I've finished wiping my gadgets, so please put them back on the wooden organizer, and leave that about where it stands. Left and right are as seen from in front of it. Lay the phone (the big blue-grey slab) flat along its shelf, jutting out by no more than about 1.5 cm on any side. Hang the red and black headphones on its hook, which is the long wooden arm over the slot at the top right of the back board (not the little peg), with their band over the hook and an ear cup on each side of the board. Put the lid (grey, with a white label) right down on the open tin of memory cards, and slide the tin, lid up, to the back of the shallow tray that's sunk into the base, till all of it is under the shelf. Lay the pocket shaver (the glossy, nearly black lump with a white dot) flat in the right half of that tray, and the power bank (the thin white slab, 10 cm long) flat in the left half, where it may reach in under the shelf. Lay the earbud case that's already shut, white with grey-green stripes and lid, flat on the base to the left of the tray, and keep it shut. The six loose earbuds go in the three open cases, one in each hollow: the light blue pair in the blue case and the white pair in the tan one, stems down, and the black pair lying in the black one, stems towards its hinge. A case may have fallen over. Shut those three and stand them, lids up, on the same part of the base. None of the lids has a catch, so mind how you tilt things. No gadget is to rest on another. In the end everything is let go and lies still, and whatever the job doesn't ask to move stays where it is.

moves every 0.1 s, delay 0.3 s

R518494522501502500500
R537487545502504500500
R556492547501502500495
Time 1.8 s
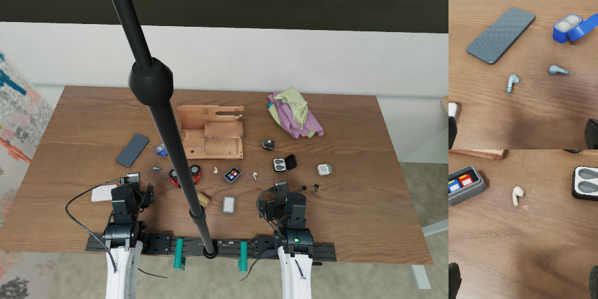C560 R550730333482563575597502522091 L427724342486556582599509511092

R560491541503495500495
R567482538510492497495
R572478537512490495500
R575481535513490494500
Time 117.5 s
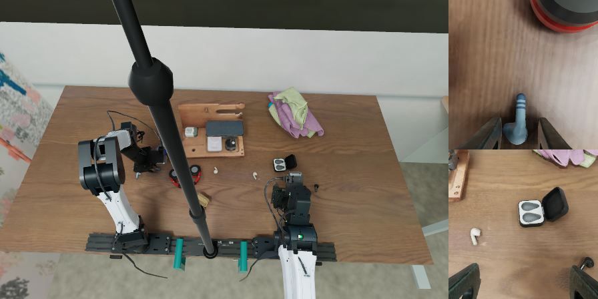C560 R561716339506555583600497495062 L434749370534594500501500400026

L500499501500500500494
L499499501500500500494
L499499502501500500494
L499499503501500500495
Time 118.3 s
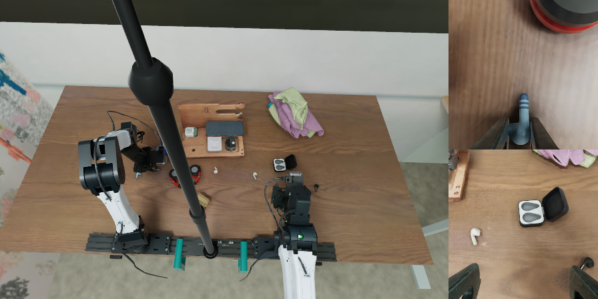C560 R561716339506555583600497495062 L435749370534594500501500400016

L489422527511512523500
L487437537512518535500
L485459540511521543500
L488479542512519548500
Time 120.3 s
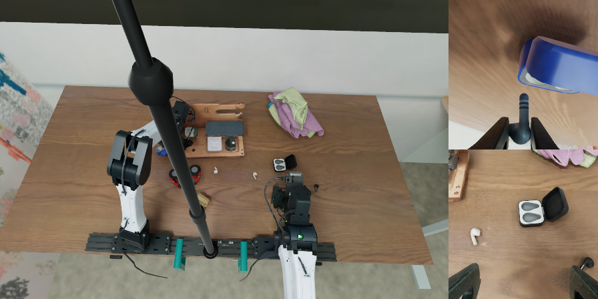C560 R561716339506555583600497495062 L442734398456584531452508413016

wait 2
L500505499499500500500
L500509498497500500500
L499512497497500500500
L499512497497500500500
L499510497497500500500
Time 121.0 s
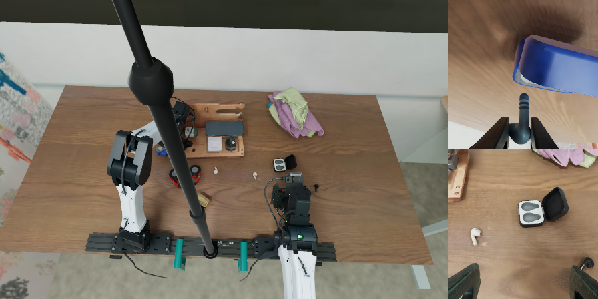C560 R561716339506555583600497495062 L441735398455584530452506413016

L500507499
L500508499
L500508498498500500500
L500508498
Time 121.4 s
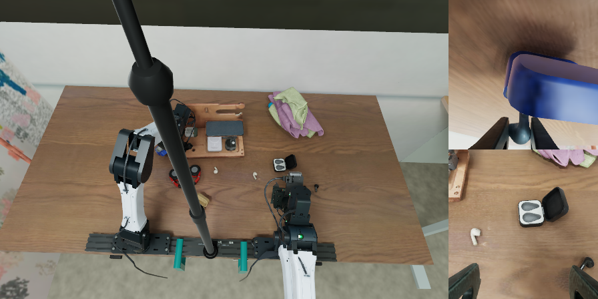C560 R561716339506555583600497495062 L441739397454585527452502412016

L500506498
L500502499
hold
hold
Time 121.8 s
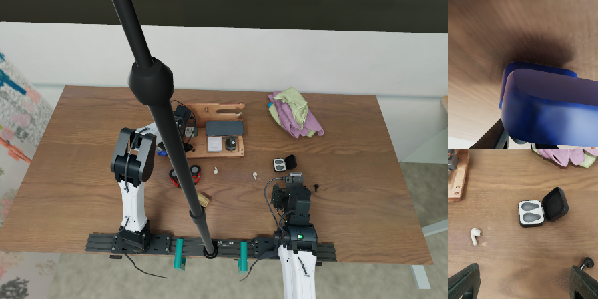C560 R561716339506555583600497495062 L441741397454585526452501412016

L500501500500500500514
L500501500500500500508
hold
hold
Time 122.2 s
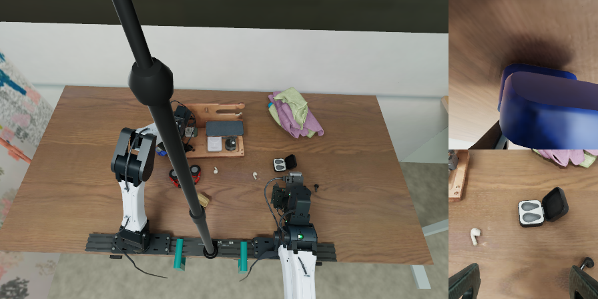C560 R561716339506555583600497495062 L441741396454585526452500412019

hold
hold
hold
L495483505503498499500
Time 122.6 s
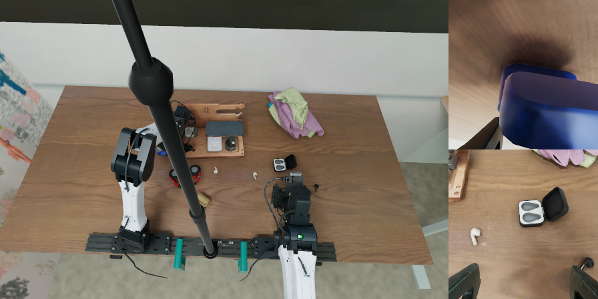C560 R561716339506555583600497495062 L441741396454585526452500412025

L489465511506496498500
L491457512507496498500
L494450514509497497500
L490455506509483494500
L484462498509468490500
L479471494512454487505
L480480493515447486505
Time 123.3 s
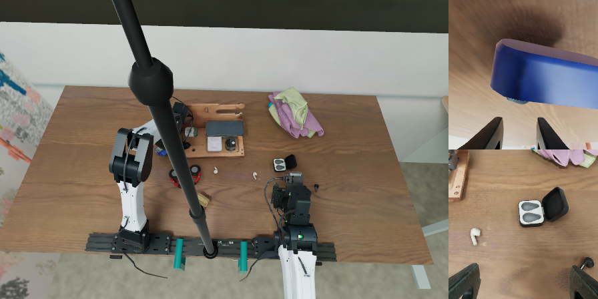C560 R561716339506555583600497495062 L438735395452585521455497411025

L484487488516444486505
L486490485516443486500
L488492477515442487500
L490492472514441487500
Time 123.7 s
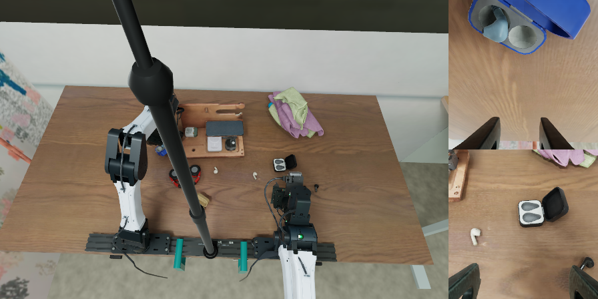C560 R561716339506555583600497495062 L430728390454589504500504400030

L492491470514441487505
L493490468513441487505
L494488470514442487506
L495488472514442487500
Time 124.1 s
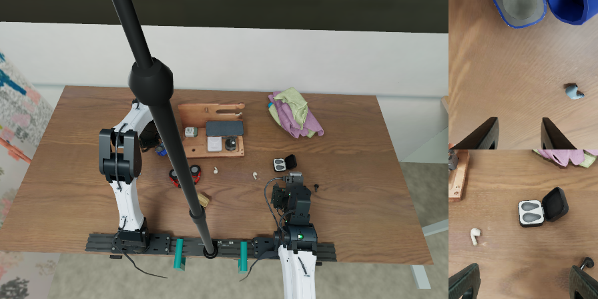C560 R561716339506555583600497495063 L425730383464592489548508412032

L494494472514444488505
L493500474513446489500
L498512481507462492500
L503521490502477494500
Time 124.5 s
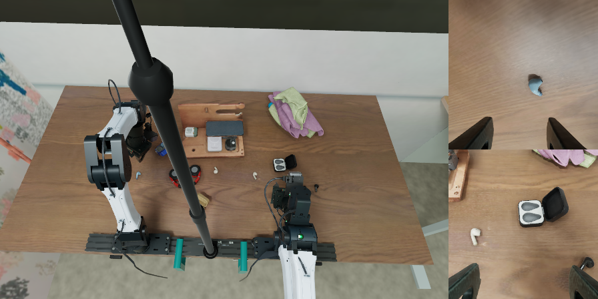C560 R561716339506555583600497495063 L420730372483597481588507453040

L506515498502488496500
L505506499501493497500
L504500500501495497500
L502498501501496498500
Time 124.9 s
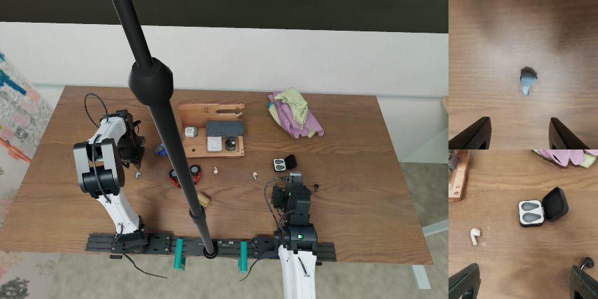C560 R561716339506555583600497495063 L418736366495598482599502487042

L502498501501497498500
L501498501501497499500
L501498502501497499500
L500498501
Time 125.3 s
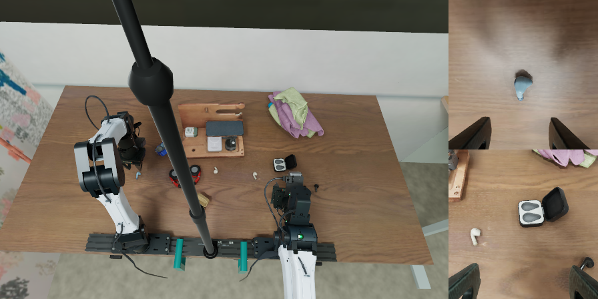C560 R561716339506555583600497495063 L418737366497598482599501489042

L499498502
L499498502
L499498502
L500498502
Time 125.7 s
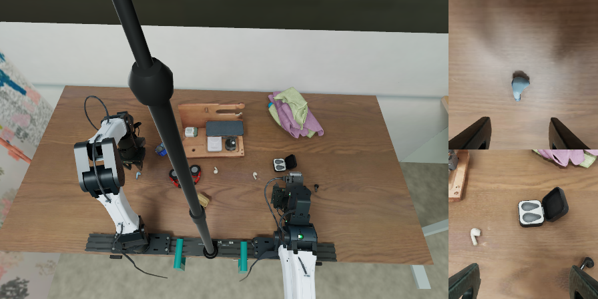C560 R561716339506555583600497495063 L419737366498598482600500492042

L500498502
L500508501
L500516501501502500500
L501521497
L502523491497502499500
L502522490496501499500
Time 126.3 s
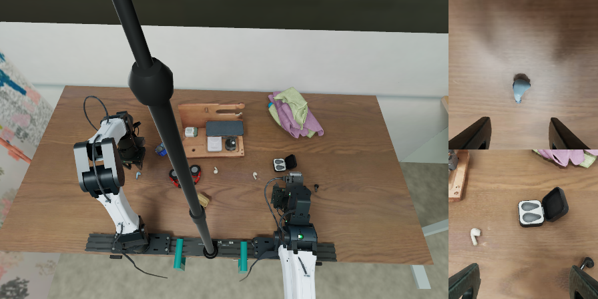C560 R561716339506555583600497495063 L418737367498599484600501492042

L502518491497501499500
L502516491497501499500
L501515491497501499500
L501514491496501499500
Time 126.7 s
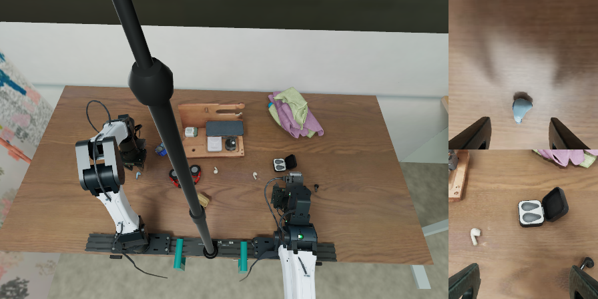C560 R561716339506555583600497495063 L418743367498599486600501492042

L501514491496501499500
L502514492497502499500
L502511492497502499500
L502508491497502499500
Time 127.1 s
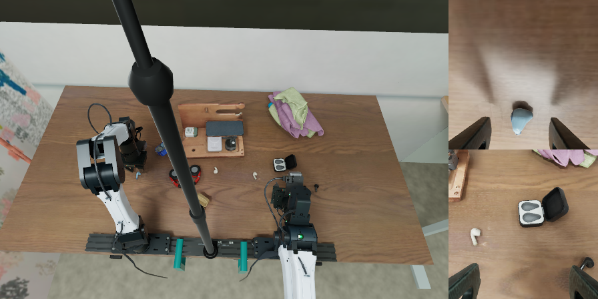C560 R561716339506555583600497495063 L418746367498599485600501492042

L502507492497502499500
L501506492497502499500
L501506493497502499500
L501506493497502499500
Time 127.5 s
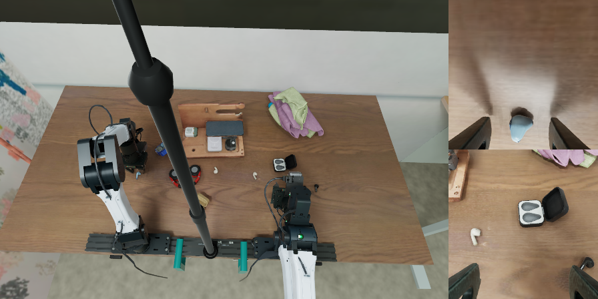C560 R561716339506555583600497495063 L418747367498599485600501492042

L501505494
L501503496
L501501498
hold
hold
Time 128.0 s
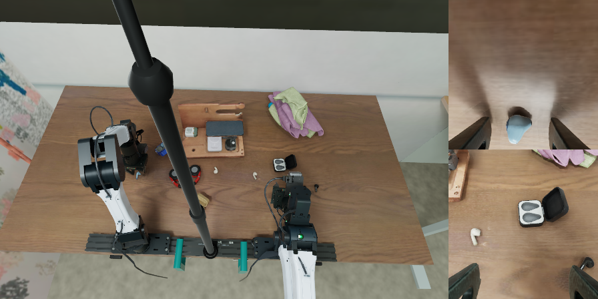C560 R561716339506555583600497495063 L418749365498599483600500491042

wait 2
L500500500500500501495
L500500500500500501495
L500500500500500500494
L500500501500500500494
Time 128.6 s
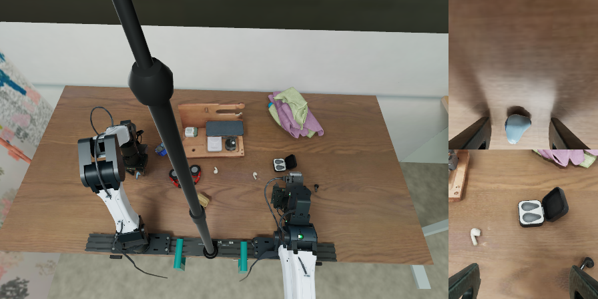C560 R561716339506555583600497495063 L419749365499598483600500491041

L500500501500500501494
L500500501500500501494
L500500501500500500494
L499500501500499500494
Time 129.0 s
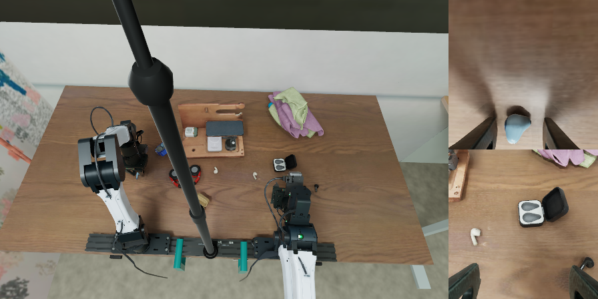C560 R561716339506555583600497495063 L419749365499598483600500491031

L500500501500500500494
L500499501501500501494
L500499501501500501494
L499499501501499500494
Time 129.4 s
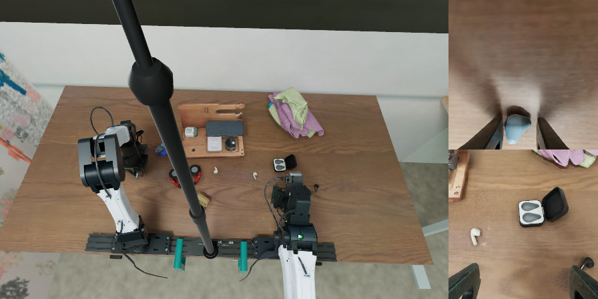C560 R561716339506555583600497495063 L419749364499598482600500491022

L499499500500499500494
L500499500500500500494
L500499500500500500495
L500499501500500500507
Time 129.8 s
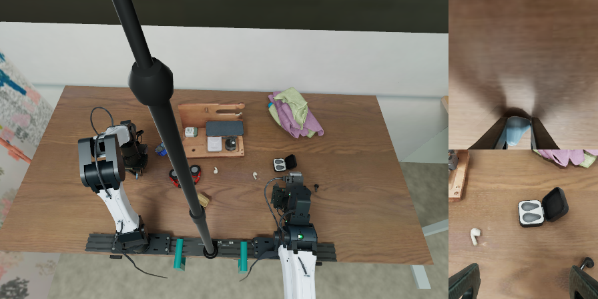C560 R561716339506555583600497495063 L419749365499598483600500491016

L498480507504500501500
L497461514507500502500
L503452523519507498500
L508450535531514495500
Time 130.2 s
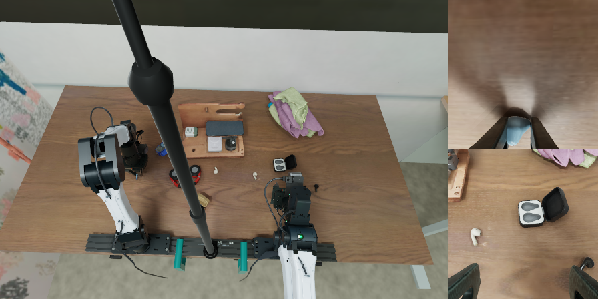C560 R561716339506555583600497495063 L419749364499598482600500491016

L518457539538522490500
L527469535537528487500
L533477533536531486500
L536478533537532486500
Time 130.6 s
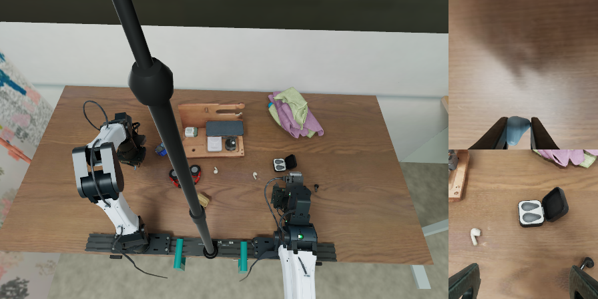C560 R561716339506555583600497495063 L419737372499600504599501485016

L538476531538533485500
L540475530539533485500
L541491523536532485500
L542506516532532485500
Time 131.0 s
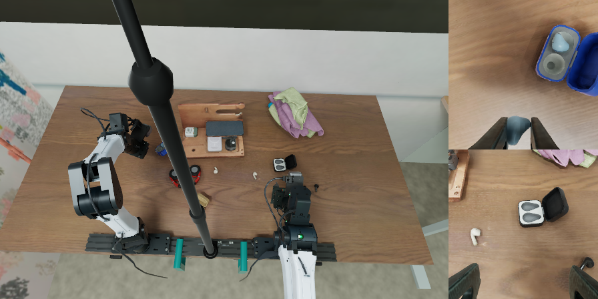C560 R561716339506555583600497495063 L427730385517588543591502459016

L528523500514522487500
L514533488499513489500
L505517490498506493500
L503503496501504496500
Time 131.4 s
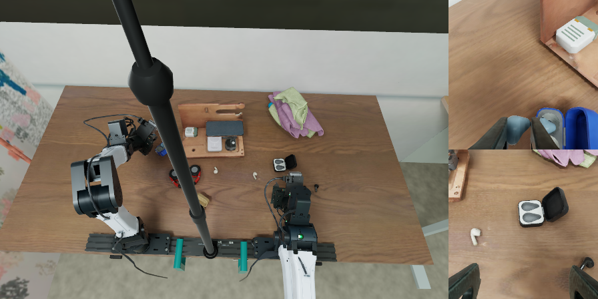C560 R561716339506555583600497495063 L437728396543561567577514438016

L504499497502504498500
L503500497501503498500
L502500497501503498500
L502500498501503499500
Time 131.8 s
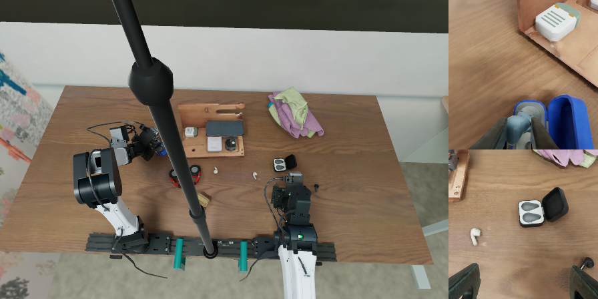C560 R561716339506555583600497495063 L439734394551560562574507433016

L501500498
L501501498
hold
hold
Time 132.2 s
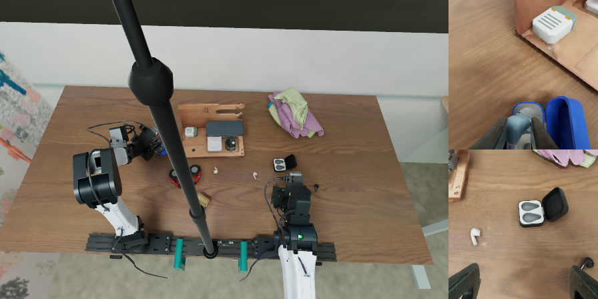C560 R561716339506555583600497495063 L439734394552559562573507432016

hold
hold
hold
L500507498498500499500
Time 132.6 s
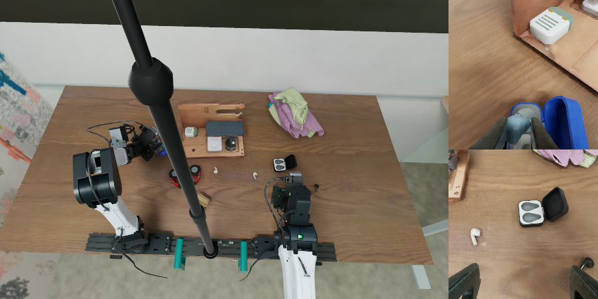C560 R561716339506555583600497495063 L439734393553558562572507431016

L500511497497500499500
L500512496496500499500
L501510497497500499500
L500507498
L500506499498500499500
L500505500
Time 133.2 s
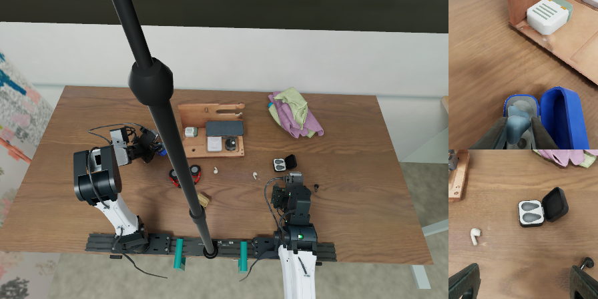C560 R561716339506555583600497495063 L439737392554560559572504431016

L500505500499500500500
L500504501
L500502501
hold
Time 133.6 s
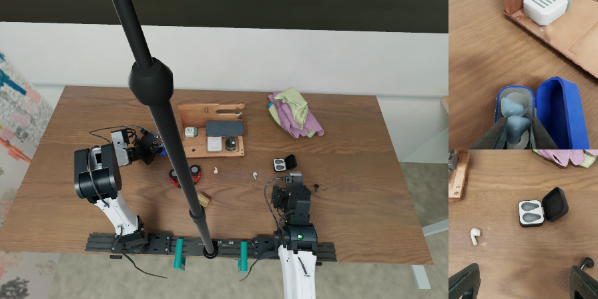C560 R561716339506555583600497495063 L439740391554561557572501431016

L500499502
L499499502
L499499502
L500499502
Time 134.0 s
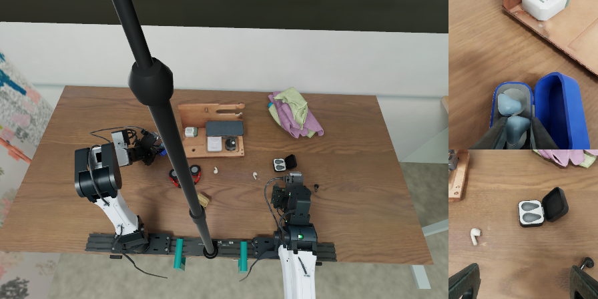C560 R561716339506555583600497495063 L439741391554562557572500431016

hold
hold
hold
L500500501500500500514
L500500500499500500508
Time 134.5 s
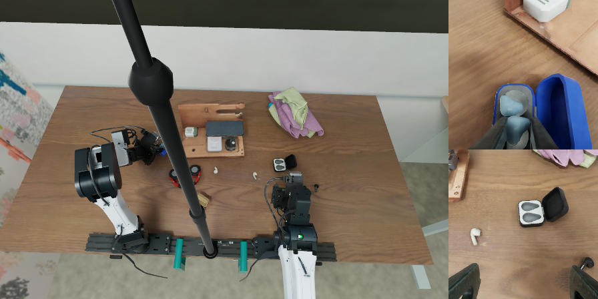C560 R561716339506555583600497495063 L439741391554561557572501431016

hold
hold
hold
hold
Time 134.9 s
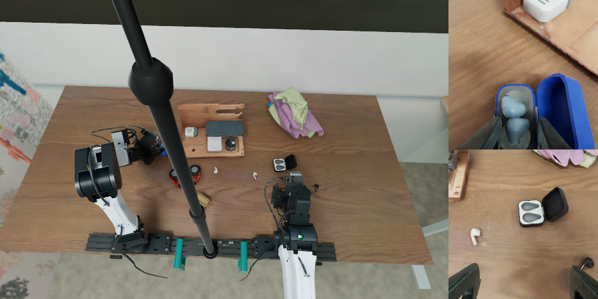C560 R561716339506555583600497495063 L439741391554561557572501431026

hold
L497482508504500501500
L496464515507500502500
L496456515508500502500
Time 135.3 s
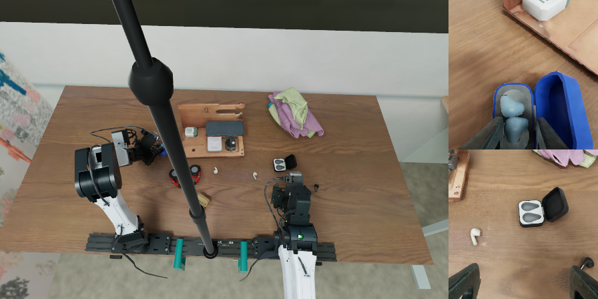C560 R561716339506555583600497495063 L439741391554562557572500431025

L496450514509500503500
L507455509502501508514
L516462505494502513514
L514473507487501521523
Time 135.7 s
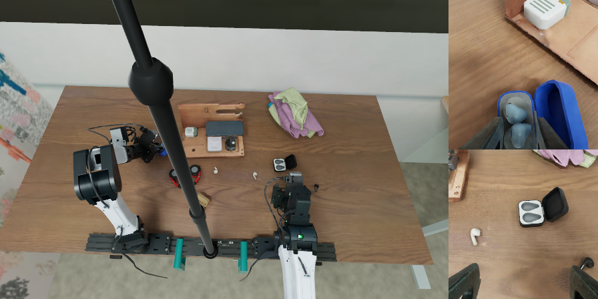C560 R561716339506555583600497495063 L439735392554562557572500431025

L507483510482500526517
L495487512481497529525
L489492513480496531517
L487496511481495528523
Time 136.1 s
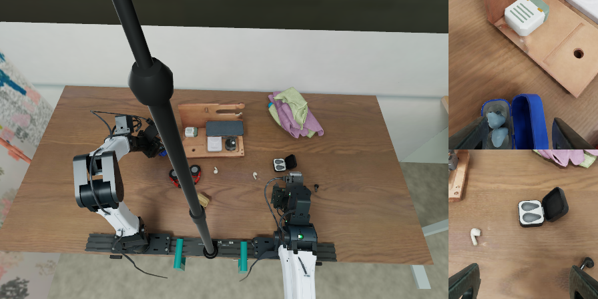C560 R561716339506555583600497495063 L445729389549576542570495429050

L487495512484496525516
L489509508491496518508
L491523504497497511500
L494521499499497506500
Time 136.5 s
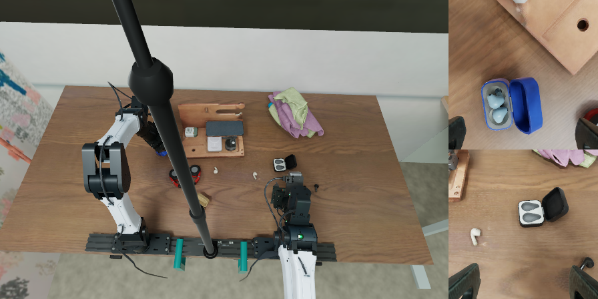C560 R561716339506555583600497495063 L444727390522596516570495429086

L498515495498498504500
L499508497498498502500
L500504499
L501504499
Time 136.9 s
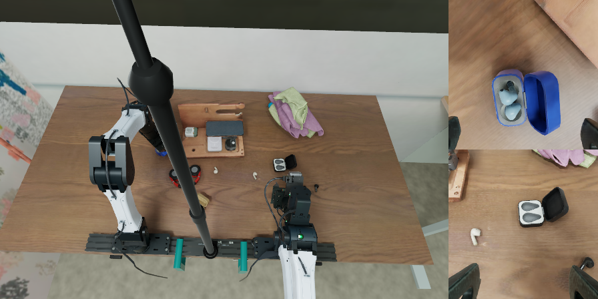C560 R561716339506555583600497495063 L442731391514598514571500430086

L501504499
L501503499
L501503498
L501503499
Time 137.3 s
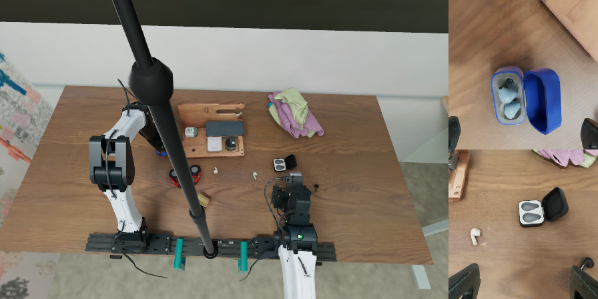C560 R561716339506555583600497495063 L442732391513598513572500431086

hold
hold
hold
hold
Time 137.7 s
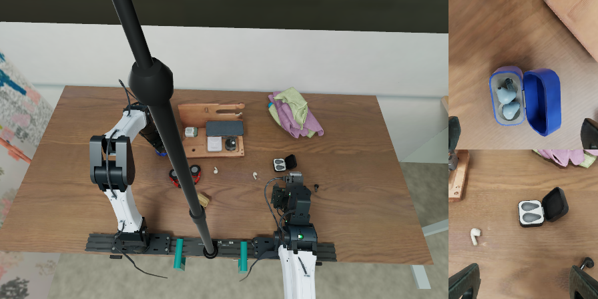C560 R561716339506555583600497495063 L442733391512598513573500431086

hold
L501511500500495500500
L501523500500489500500
L501527498499490500500
L500524496498493500500
L499515498499496500500
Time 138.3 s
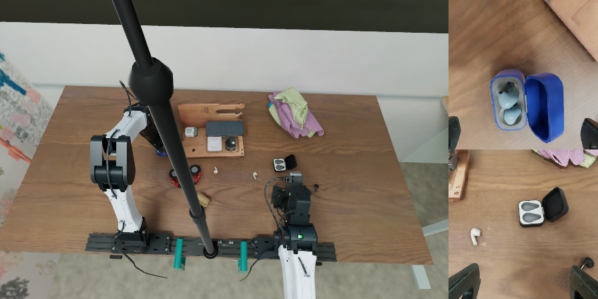C560 R561716339506555583600497495063 L443735392512598515574501433086

L499508499
L489497507501497500500
L478489514502496500500
L478483516503497500500
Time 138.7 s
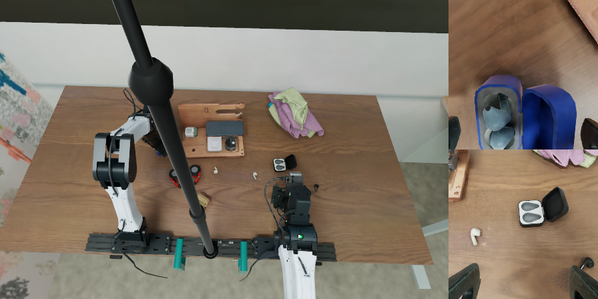C560 R561716339506555583600497495063 L443742391511598514578500438086

L480476518504498500500
L485474515504500500500
L487474515504501499500
L483476516504501499500
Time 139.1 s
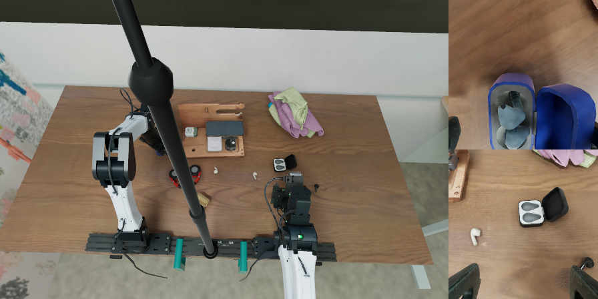C560 R561716339506555583600497495063 L439741393510598514581500441086

L481478518504501499500
L480484519504501499500
L480488518503501499500
L478490518503501499500
